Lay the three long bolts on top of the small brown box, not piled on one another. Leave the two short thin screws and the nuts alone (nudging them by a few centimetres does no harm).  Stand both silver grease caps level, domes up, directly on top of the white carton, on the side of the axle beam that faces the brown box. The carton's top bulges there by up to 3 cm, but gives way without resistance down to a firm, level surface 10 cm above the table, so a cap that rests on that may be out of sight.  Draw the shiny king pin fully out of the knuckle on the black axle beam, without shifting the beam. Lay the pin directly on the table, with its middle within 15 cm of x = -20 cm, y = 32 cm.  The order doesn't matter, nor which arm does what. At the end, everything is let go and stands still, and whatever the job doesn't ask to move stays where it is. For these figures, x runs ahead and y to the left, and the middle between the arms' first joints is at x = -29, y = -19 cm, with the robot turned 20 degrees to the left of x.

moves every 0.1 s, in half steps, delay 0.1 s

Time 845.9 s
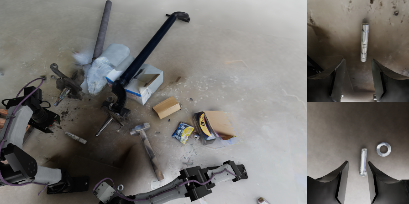C558 R449728257447577536558503581034 L368700336476597509539501592046

R519502512505504493500
R513504508503502494500
R509502505
R504502502
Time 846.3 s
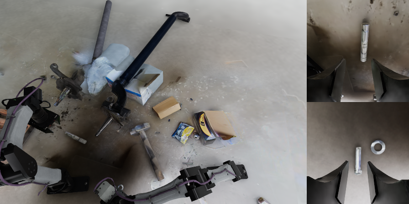C558 R451728259450578539560499580034 L368700336476597509539501592046

hold
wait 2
R498516500
R498534500
R498542500
